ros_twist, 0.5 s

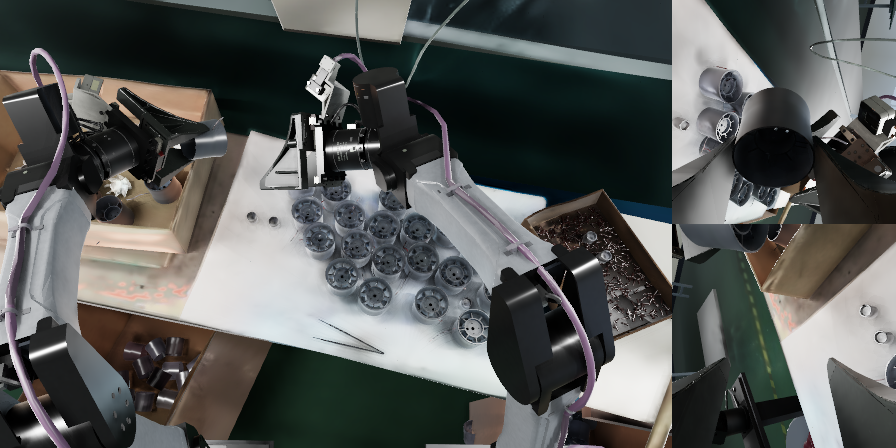R 398 113 191, 15 92 -37, 48 -40 -78, 74. L 442 241 224, 73 -49 -47, 26 -43 86, 53. Camera 49 25 814, 41 1 -91, 2 -100 0

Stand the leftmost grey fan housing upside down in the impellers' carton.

right_twist: {linear: {x: 0.009, y: 0.084, z: -0.137}, angular: {x: -1.14, y: -0.50, z: -0.02}}
right_gripper: {position: 0.074}
left_twist: {linear: {x: -0.028, y: 0.117, z: -0.043}, angular: {x: 1.15, y: 0.20, z: -0.42}}
left_gripper: {position: 0.036}
